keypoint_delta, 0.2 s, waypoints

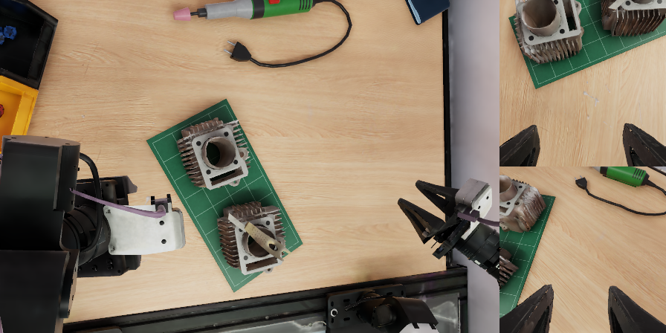R 460 494 -43, -49 64 59, 76 -1 65, 41. L 18 510 -57, 51 86 8, 12 2 -99, 59. Camera 714, 33 94 1, 94 -33 0

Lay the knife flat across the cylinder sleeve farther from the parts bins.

R500500500496500497503500503 L489498495501500508493504498
